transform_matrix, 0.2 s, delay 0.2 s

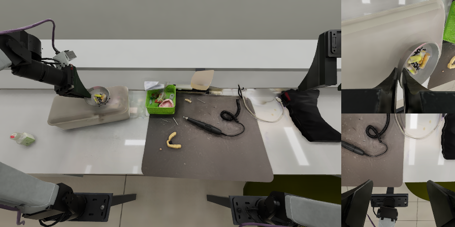R 276 -359 311, 48 -1 -88, 0 -100 1, 87. L 374 334 134, 35 -39 -85, 3 -90 42, 7. Camera 55 -5 558, 49 2 -87, 2 -100 -1
right matrix: 0.876 0.002 0.481 0.276 0.008 -1.000 -0.012 -0.359 0.481 0.014 -0.876 0.311; gripper: 0.087
left matrix: 0.936 0.028 0.350 0.374 0.173 -0.905 -0.389 0.334 0.306 0.425 -0.852 0.134; gripper: 0.007

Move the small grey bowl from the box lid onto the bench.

right matrix: 0.876 0.002 0.482 0.276 0.008 -1.000 -0.012 -0.359 0.482 0.014 -0.876 0.311
left matrix: 0.934 0.020 0.358 0.368 0.170 -0.904 -0.392 0.332 0.316 0.426 -0.848 0.151; gripper: 0.000
